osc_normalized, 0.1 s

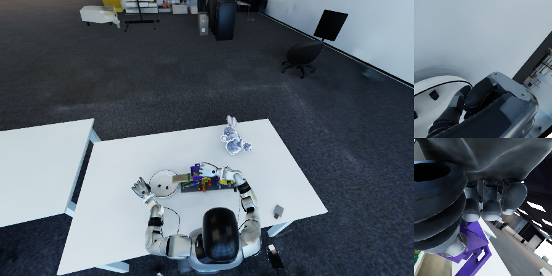R 371 45 163, 48 35 -81, 8 -93 -35, 3, tips 9 -88 130, 7 -103 128, 13 -77 86, 27 -80 86, 39 -82 70. L 357 384 79, 76 14 -63, 42 63 65, 33, tips 7 70 135, 3 116 134, 10 78 86, 25 81 82, 38 84 71. Camera -129 50 1011, 66 -4 -75, -4 -100 2

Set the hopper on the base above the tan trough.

[-0.017, 0.006, 0.000, 0.002, 0.004, 0.021, 1.00, 0.000, 0.000, 0.000, 0.000, 0.000, 0.000, 0.000, 0.000, 0.000, 0.000, 0.000, 0.000, 0.000, 0.000, 0.000, 0.000, 0.000, 0.000, 0.000, 0.000, 0.000, 0.11, 0.000, 0.000, 0.000, 0.000, 0.000, 0.000, 0.000, 0.000, 0.000, 0.000, 0.000, 0.000, 0.000, 0.000, 0.000]
